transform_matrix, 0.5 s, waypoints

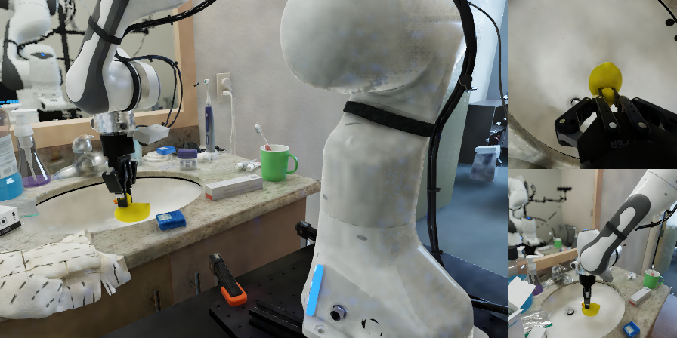R 575 119 -16, -7 1 -100, -74 67 6, 23. Camera -217 347 307, 75 -59 -30, -62 -79 0
matrix: -0.667 -0.742 -0.070 0.575 -0.744 0.668 0.012 0.119 0.038 0.060 -0.997 -0.016; gripper: 0.023

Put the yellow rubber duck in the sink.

matrix: -0.661 -0.749 -0.047 0.586 -0.749 0.662 -0.009 0.128 0.038 0.030 -0.999 -0.064; gripper: 0.000
